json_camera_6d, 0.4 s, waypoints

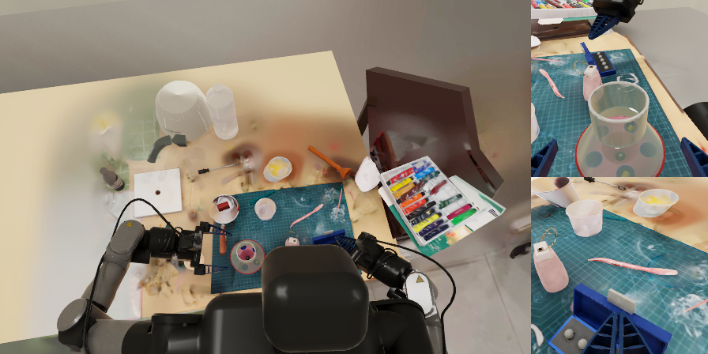R 232 196 1153, -67 -36 65, 66 -69 29, 2. L -118 223 1101, 97 14 21, -5 92 -39, 95. Camera 1217, -1 -39 -92
{"right": {"position": [0.232, 0.196, 1.153], "rotation": [-0.346, -0.626, -0.699, 0.660, -0.692, 0.292], "gripper": 0.002}, "left": {"position": [-0.118, 0.223, 1.101], "rotation": [0.248, -0.367, -0.897, -0.050, 0.919, -0.390], "gripper": 0.095}}

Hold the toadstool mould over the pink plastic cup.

{"right": {"position": [0.232, 0.196, 1.153], "rotation": [-0.346, -0.625, -0.699, 0.660, -0.692, 0.292], "gripper": 0.001}, "left": {"position": [-0.093, 0.224, 1.104], "rotation": [0.246, -0.363, -0.899, -0.050, 0.921, -0.386], "gripper": 0.095}}
